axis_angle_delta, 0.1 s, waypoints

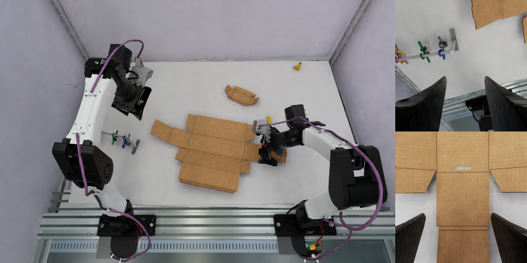R 263 -184 42, 14 70 -70, 97 -22 -2, 85. L 328 268 216, 25 -11 -96, -41 -91 0, 49. Camera -167 21 946, 50 4 -87, 0 -100 -4

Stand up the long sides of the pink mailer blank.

right position: 0.3 -0.2 0.1; rotation: 0.04 -0.95 0.30 1.7; gripper: 8.5
left position: 0.0 0.0 0.0; rotation: 0.02 -1.00 -0.08 0.7; gripper: 5.0
